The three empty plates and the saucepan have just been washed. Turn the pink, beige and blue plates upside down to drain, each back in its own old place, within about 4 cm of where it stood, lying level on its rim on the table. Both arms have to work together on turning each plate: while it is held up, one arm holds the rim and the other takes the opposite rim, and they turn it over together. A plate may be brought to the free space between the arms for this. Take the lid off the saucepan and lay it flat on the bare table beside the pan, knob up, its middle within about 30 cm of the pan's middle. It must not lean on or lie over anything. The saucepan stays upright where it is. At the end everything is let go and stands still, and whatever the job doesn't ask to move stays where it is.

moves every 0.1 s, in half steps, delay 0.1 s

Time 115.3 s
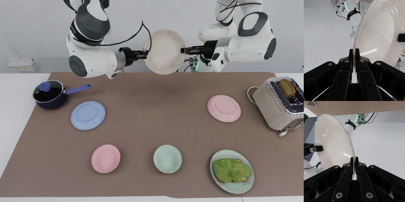C554 R499632411558537572419532549007e428600472 L539631416429541557430467437006e611591491

R496488486554498502493 L496482494560498512495
R496488486556498502493 L496482494562498512495
R496488486556498502493 L496482492562498512495
R496488486556500502493 L496482490562498512495
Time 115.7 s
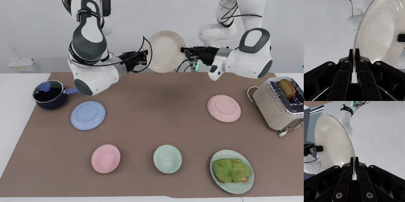C554 R499631412558516580418515556007e429605465 L539630417428522566431484429006e612594483

R496490486556500502493 L496482490562498512495
R496490488556500502493 L496482492562498510495
R496490492558500500493 L496484494562496510495
R496490494558500500493 L496484496562496510495
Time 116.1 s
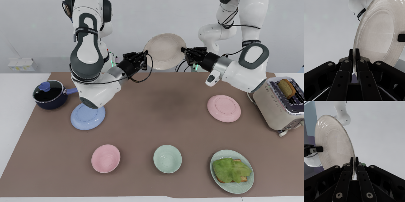C554 R499630411557496582418497557007e430609461 L539629415428502569431503428006e614597477

R496490494560502500493 L496486498562496510495
R496490496560502500493 L496486496562496512495
R494490494560502500493 L496486496564496512495
R494490494560502500493 L494486494564494510495
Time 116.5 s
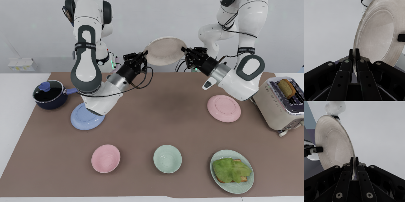C554 R499630411557475578418480554007e430610459 L539627415428481566431522431006e615598474

R494490494562502500493 L496488494564494510495
R496490494562502502493 L496488494562494510495
R496488496562504502493 L496488496562494510495
R496486496562504504493e472474522 L496488496562494510495
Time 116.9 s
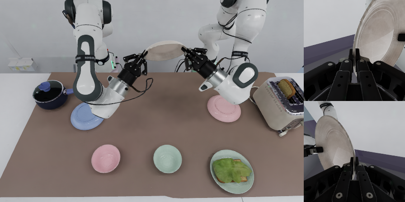C554 R499630410557455568418465545007e429610459 L539626414427462557431540439006e615599473

R496484498562504504493 L496486496562494510495
R496482498562506504493 L496486498562494510495
R496482500560506506493 L498486500562494508495
R498482502560506506493 L498486502560494508495
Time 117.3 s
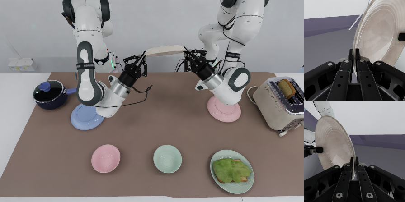C554 R499629409558439553419452533007e428608461 L539626412429445544430553453006e615598474

R498482504560504506493 L498486504560494506495
R498482502562504506493 L500488504560492506495
R498484502562504506493 L500488506560492504495
R498486502562504506493 L498492506560492504495
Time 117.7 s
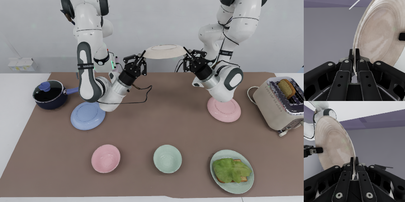C554 R499627409560426531420442516007e425603467 L539625410432431523427563473006e614596478

R498490504560504508493 L498494506558492502495
R496490502560504508493 L496496506558492500495
R496492502560504508493 L496496506558494500495
R496494504544504508493 L496498508542494498495
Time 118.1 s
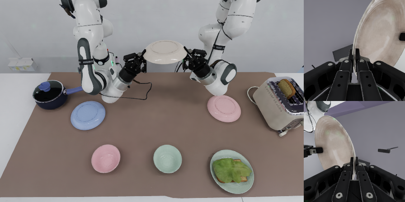C554 R499627408561422512421438501007e424598474 L539624409433426505426566489006e612593485

R498496506528504506493 L496498514526494496495
R498498504514504506493 L498500512512494496495
R498498496510502504493 L498500506508492496495
R498500492508502504493 L498502502506492496495
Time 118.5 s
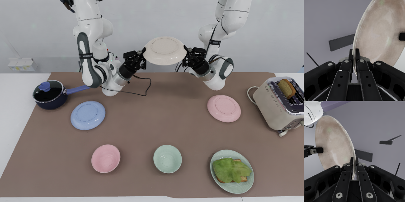C554 R499626410563422505422437495007e422595479 L539624410433426499426567495006e610591491

R498500490508502502493 L498502500506492498495
R498498494506502502493 L498500504504494498495
R496496498 L496498508
R496496500 L496496506
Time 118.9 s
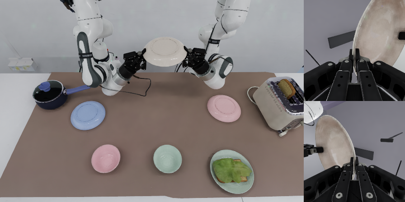C554 R499626409563423503423437494007e421595480 L539624410433426495426568495006e609591493

R498498500 L498498504
hold
hold
R500502496
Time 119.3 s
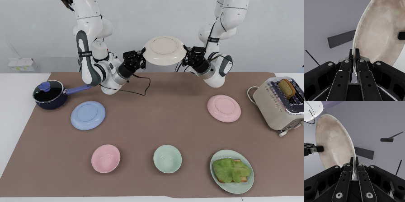C554 R499626409564423502423436494007e421594481 L539624411432427495427568494006e609591495

hold
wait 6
R498504498498500500540
R496506498498500500540
R482520496498500510540
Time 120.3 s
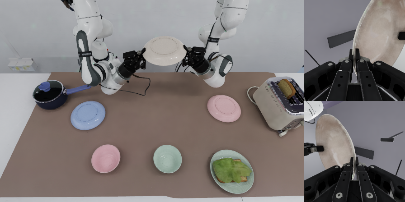C554 R498627408564424501424436494025e420594481 L539624411432427495427568494006e609591495

R468530500496500518540
R444530506494496528540
R422524514494496534540
R416512518494496534532
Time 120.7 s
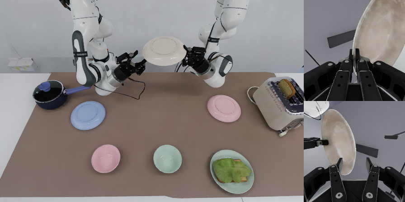C554 R492632405572431500431428496068e417594482 L539624411432427495427568495006e609591495

R410506527486490536520
R412506535478484536508
R438504536480484526500
R440508528476482526500 L490524492498500488495
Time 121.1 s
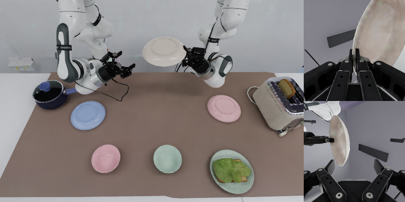C554 R478634406583444505444417501088e411592486 L539624410432427495427568495006e609591494

R444514526472478528500 L478552482500500474495
R454514524474480524500 L478554478500498472495
R442514520472478524500 L476566470500496468495
R432520522470476526500 L472574468498496464495
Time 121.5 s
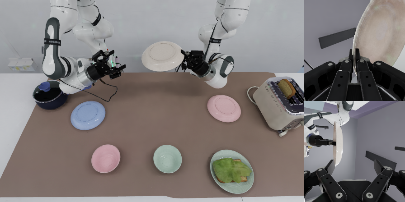C554 R469635407589457515455411507088e408591487 L536631409424435495435576498006e610591493

R442520522476478522500 L476562470498496470495
R432524516474478522500 L474566468498496468495
R428532518472476526500 L472574466498496464495
R438532516476476522500 L476564472496496468495
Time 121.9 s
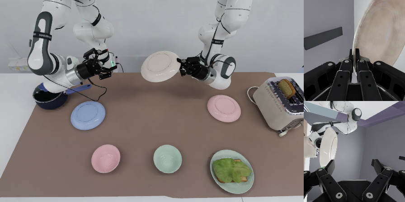C554 R460637408593471525467407517088e406592486 L532642406414450494450586499006e610591492

R430532514476476524500 L476566470496498468495
R424534514474474526500 L472572468496498464495
R434532514480474522500 L476562472496498470495
R426530514478474524500 L472566470498498468495
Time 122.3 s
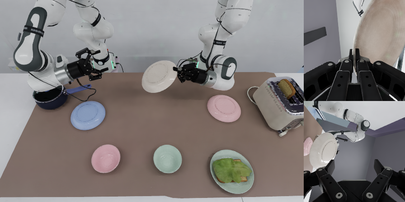C554 R450640408594487532478406527088e405592485 L529653402406465493465594500006e611592490

R420534514476474526500 L466574472498498464495
R432530514480476522500 L468564476498498470495
R424530514480474524500 L468568478498500468495
R418532516478474526500 L470574480498500464495
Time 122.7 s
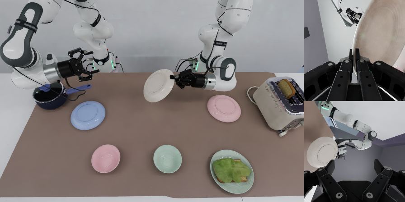C554 R441643409592503538487408538088e403593483 L526663399402481493481598500006e610592488

R428530516482476522500 L476564482498500470495
R420530514480474526500 L480566484498500482495
R410532513478474528500 L482570486500500492495
R426528514484476524500 L484560488
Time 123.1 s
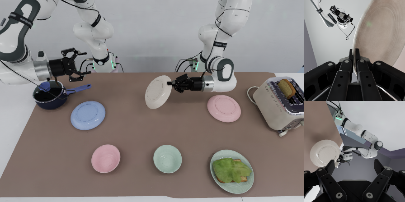C554 R430646409588520542497413549088e402593482 L524673398400493493493600501006e610593485

R424526512484476524500 L486556488
R428526514486476524500 L488548488
R428528514486478524500 L488540490
R444524510492482518500 L490526492494500498495
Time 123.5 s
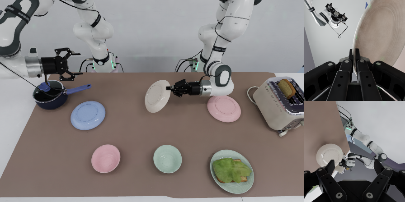C554 R421649410582535545503419558088e402593482 L524681397401493493493600502006e611596479

R450522508494484516500 L490520492494500498495
R454522510494484514500 L492514494494500496495
R454524510494484514500 L492512494494500496495
R458520510496484512500 L492510494
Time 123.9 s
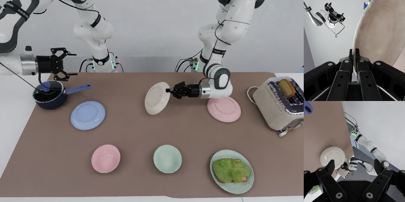C554 R416650410578543545506423563088e401593482 L523684397400493493493600502006e612597476

R460518510498486512500 L492510494
R462518510498486512500 L492510494
R464518510498488512500 L492510496
R464518512498488510500 L492510496
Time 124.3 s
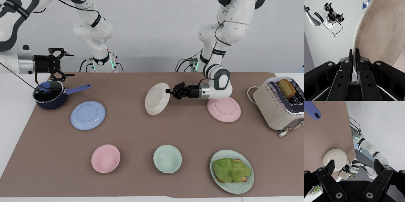C554 R412651409576548545508426566088e401593482 L523685397400493493493600501006e612597475

R470514514500488508500 L492508496
R474512514502488506500 L492506494
R480510514504490506500 L492504494
R482510514504490506500 L492502494
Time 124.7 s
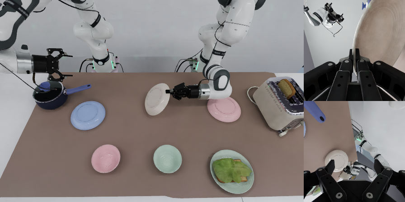C554 R411652409574550544509427568088e401593482 L523686397400493493493600502006e612598475

R484510514506490506500 L492502494
R484510514506490504500 L492502496
R488506512506492502500 L494500496
R492504508504494502500 L494500498
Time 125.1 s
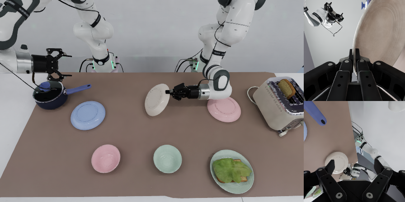C554 R409653411572551546509427568088e401594482 L523687396400494493494600500006e612598474

R496502504504496500500
hold
hold
hold
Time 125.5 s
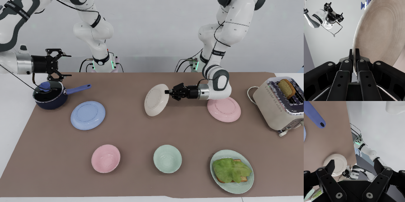C554 R408653411571550549507426566088e401594481 L522686396400494494494600499006e612598474

hold
hold
hold
R472508502488496510500 L508500500502498492540
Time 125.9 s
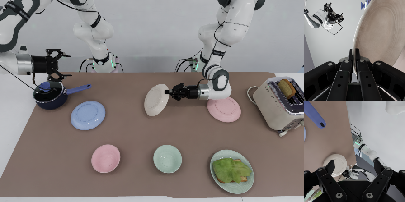C554 R408653411571550549507426566088e401594480 L522686396400494494494600499006e612598474

R442516502478490520500 L512498500502498484540
R446514500480492520500 L514498500502498484540
R438512500474492524500 L516494506502500476540
R430512502470490528500 L518494510502502468540
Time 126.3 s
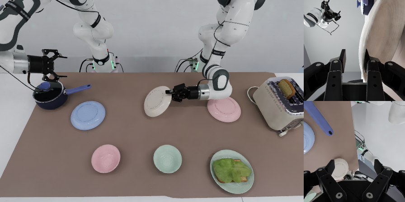C554 R398657411562562548511433573088e401594481 L523689395400502492502600498052e611597476

R446508504474492522500 L514490512504502472533
R444506506472492522500 L512494514500500468520
R436510506468490526500 L510504516498502462507
R450512506474492520500 L508504518498502468500
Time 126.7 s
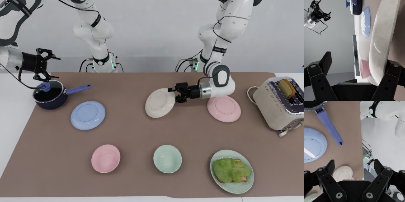C554 R388658410552574543514443581088e401593484 L525691394401515493516599497079e610595480

R448514510472490522500 L508514520498502466500
R440520514468490524500 L510526520496502464500
R456520516474492518500 L510522520498502470500
R452520518470490520500 L514530520498502468500
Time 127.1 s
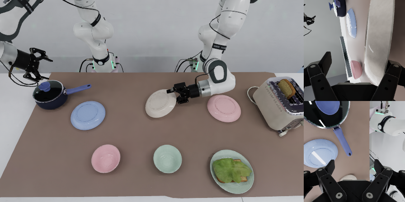C554 R377660409539585536515455588088e401591489 L525696395405531493531595493078e608594484

R444522518468488522500 L518542520496502464500
R458520516472490518500 L518532518498502470500
R458528518470490520500 L518536520496502468500
R450536518468488524500 L520542520496504466500
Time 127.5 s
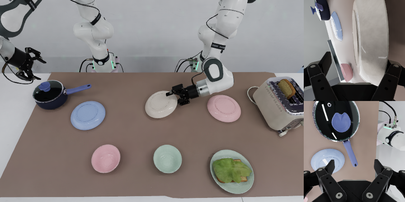C554 R367662409527592528514467593088e401590496 L527704396411545494545588489078e607594484

R466532516472490518500 L518532518498502472500
R470544518470490520500 L516534520498502472500
R466554518466488522500 L516538520496504472500
R478546516472490518500 L514530518498502476500
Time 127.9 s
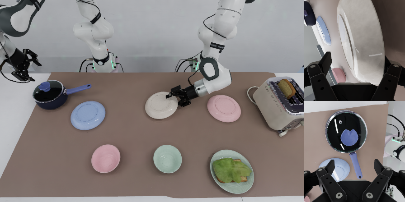C554 R357668409513598518512481597088e400589503 L529710396418557494557580483078e606594485

R488560520470488520500 L514528518500504480500
R488570518466486524500 L514526518500504482500
R498556516470488518500 L514520516502502486500
R512566520478492508500 L520516516504500482500
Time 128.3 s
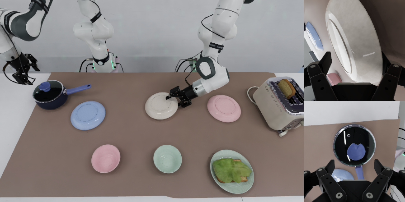C554 R351677409501600507507493600088e400588511 L530714397423564494563574479078e605594485

R518572520486496502500 L528514516506498478500
R514558516488498500500 L524508514506496482500
R512538512492500500500 L530504514504496480500
R510518510492500500500 L536502516504496478500
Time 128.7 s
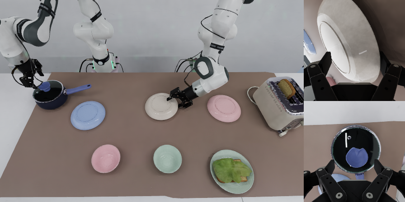C554 R352686410500600503505497600088e400588514 L532716397428570495569569479078e605594485

R508504508492502500500 L544494518504496476500
R508502506492502502500 L550484518504494478500
R508502506492502500500 L544454520500498484500
R510502508494502500500 L540426522496504490500
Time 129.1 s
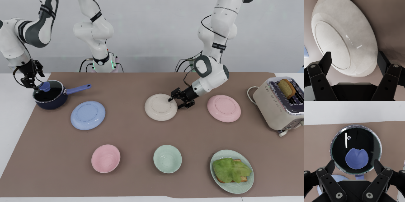C554 R351687410500600502505498600088e400588514 L536716397435576496575562478078e605593488

R512498510 L534400524490512494500
R512494508 L528388528486518496500
R508494504 L526388528484518496500
R504496500 L522390528482520496500
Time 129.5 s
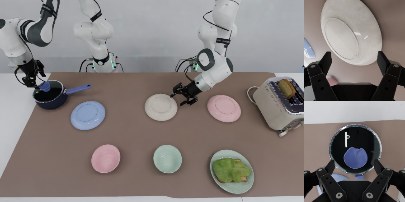C554 R353687411500600500505500600088e400588517 L538703396437577496574559467078e605591496

L522392526482522496500
R498504498 L520390524480526496500
R496504498 L520416520486520498500
R496504496 L528416518486520498500
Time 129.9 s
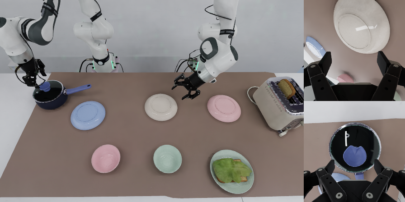C554 R353686411500600500506500600088e400588518 L538689398437578495570553452078e605589506

R496504496 L536416518484522498500
R496504496 L542412518484522498500
R496504496 L538422518488518500500
R496504496 L536430520488516500500
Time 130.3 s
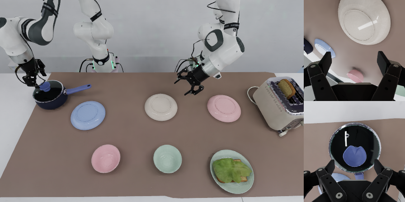C554 R353686411500600500506500600088e400588518 L541679397437578495565548441078e606589511

R496504496 L534440522490514498500
R496504496 L534448522490514498500
R496502496 L532452522492512498500
R496502496 L530456522494510500500
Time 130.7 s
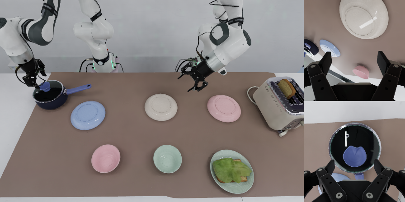C554 R353687411500600500506500600088e400588518 L544672398438578495561544434078e606589515

R498500496 L528462522496508500500
R498498498 L526466522496506500500
R498496498 L524468520496506498500
R498494498 L524468522496506498500
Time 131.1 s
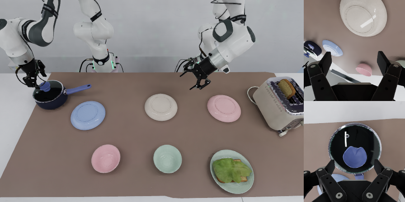C554 R353687411500600500506500600088e400588517 L546669398437578495558542430078e607589516

R498494498 L524468522498506498500
L522472522
L520478522
L516482522
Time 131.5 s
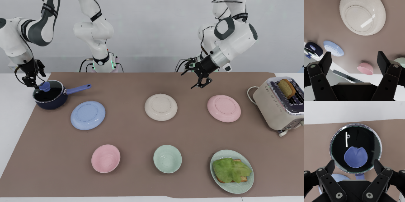C554 R353686411499600500506500600088e400588517 L547667398438578495557541429078e607589517

L516484522
L516484522
L516484522
L514486518
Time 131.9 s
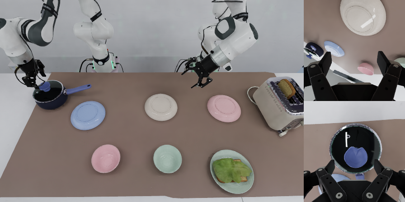C554 R353687411500600500506500600088e400588517 L547666399438578496556541428078e607589518

L510490514
L506498510
L502506508
L500510504
